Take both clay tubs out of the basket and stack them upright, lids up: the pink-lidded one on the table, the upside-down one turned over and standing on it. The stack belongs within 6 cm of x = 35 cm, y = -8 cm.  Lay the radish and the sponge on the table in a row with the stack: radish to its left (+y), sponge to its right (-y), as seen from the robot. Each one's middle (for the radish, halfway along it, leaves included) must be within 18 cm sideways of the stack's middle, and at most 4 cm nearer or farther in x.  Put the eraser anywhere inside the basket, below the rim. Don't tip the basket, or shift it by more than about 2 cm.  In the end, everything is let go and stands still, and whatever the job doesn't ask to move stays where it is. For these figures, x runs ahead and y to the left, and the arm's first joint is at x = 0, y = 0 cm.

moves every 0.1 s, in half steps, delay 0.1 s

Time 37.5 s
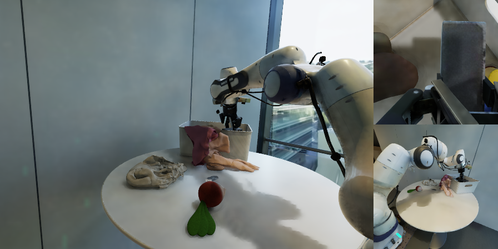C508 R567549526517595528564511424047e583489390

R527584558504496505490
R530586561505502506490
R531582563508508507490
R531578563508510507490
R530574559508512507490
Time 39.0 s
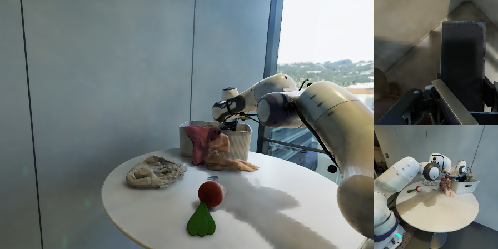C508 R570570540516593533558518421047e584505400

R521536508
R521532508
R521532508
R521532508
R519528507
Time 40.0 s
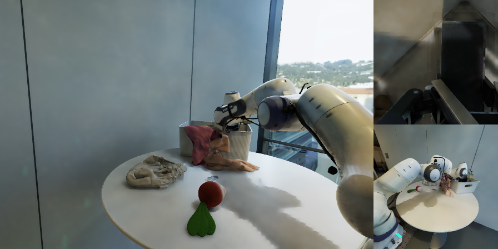C508 R573575541515593533556519420047e585507401

hold
hold
R497498499500498500515
R497498499500498500515
R497498499500500500515
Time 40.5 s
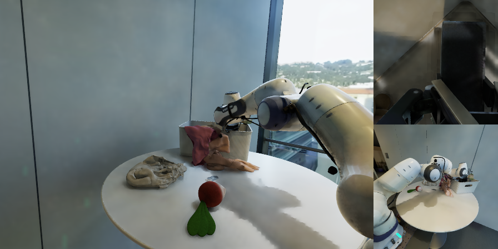C508 R573575541515593533557519420053e585507401

R499498498500500500509
hold
hold
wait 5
R501470497
R501440497
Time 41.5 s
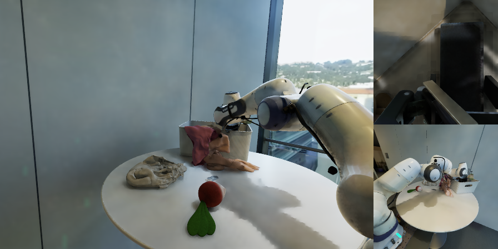C508 R573575542515593533558519421062e585507401

R500434491498516505483
R502442479495530509483
R502458471494544511486
R502472466494552511500
R503480463494556511500
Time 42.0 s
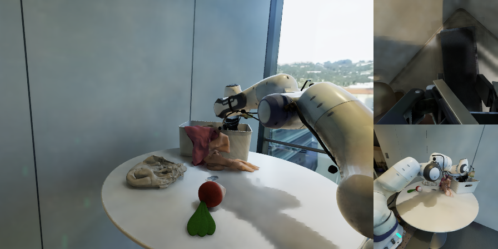C508 R572565540514594532544523413045e585506400

R505482463495556513500
R506480460493556514500
R509478458493558514500
R508476456492558512500
R508476455492558512500
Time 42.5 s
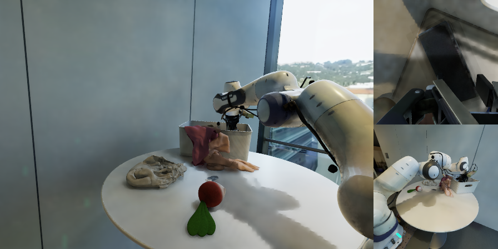C508 R572562535514596525511524404045e584504399

R503478454492556512500
R503480454492556512500
R505482454491556513500
R506484451490558511500
R506486451488558512500
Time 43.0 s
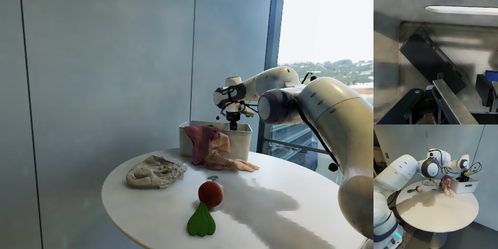C508 R572559529512598518477520405045e584501398

R504488452488558512500
R502490453487556510500
R505492454487556510500
R506494464490540507500
R505494467491538504500
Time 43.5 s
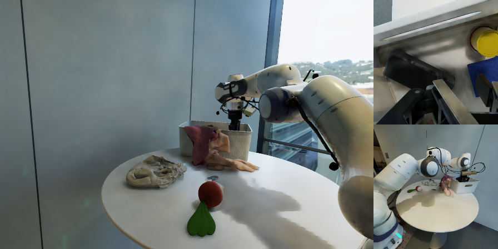C508 R572558523508599510447512416045e584500398

R505496467489536505500
R506496464489536505500
R506496466489536505500
R506494466489536505500
R506494466488538508500
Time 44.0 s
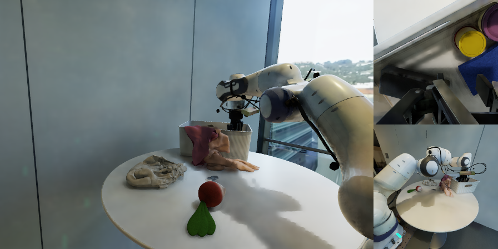C508 R571558519505600505431507428045e585500397

R508494470489530505500
R510494478492520502500
R509494482494512501500
R509496485494508501500
R507496486496506500500
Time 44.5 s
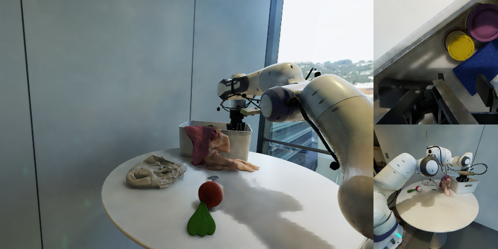C508 R571558517502600502424503435045e585499397

R509496485495506498500
R508494488496504500500
R505496491
R503498497
R500500500
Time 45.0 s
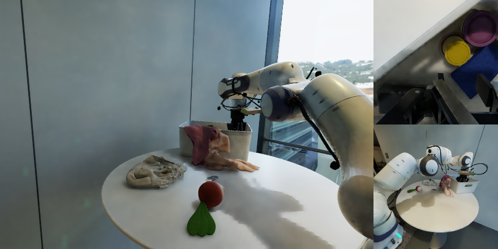C508 R572557515502600499422502437045e586499397

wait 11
R502524499498500496500
R504542498496500495500
R505556497495500494500
R505558497494500492500
R506546499497500493500
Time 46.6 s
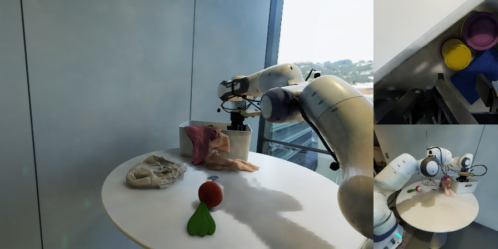C508 R572563514503600496423500437045e586501398

R509532496496500491500
R513522494498500490500
R515512495498500490500
R518508492497500488500
R519508489495500489500
